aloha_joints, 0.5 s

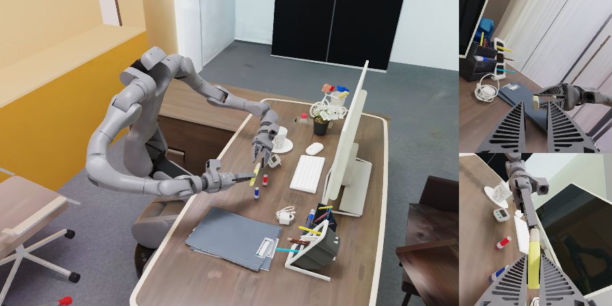R joints -91 -65 -6 -113 1 21 15, 504 -106 152, 62 75 -23, 60 -25 76, 22. L joints 50 37 22 -88 -50 39 -60, 510 -20 170, 14 -98 -13, -80 -19 56, 42. Camera 901 -1460 1240, -29 77 -56, 94 35 0
[0.872, 0.647, 0.379, -1.542, -0.880, 0.682, -1.051, 0.35, -1.581, -1.132, -0.104, -1.974, 0.022, 0.366, 0.259, 0.19]

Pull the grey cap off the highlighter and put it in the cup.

[0.873, 0.628, 0.381, -1.561, -0.878, 0.702, -1.014, 0.00, -1.581, -1.132, -0.104, -1.974, 0.022, 0.367, 0.260, 0.00]
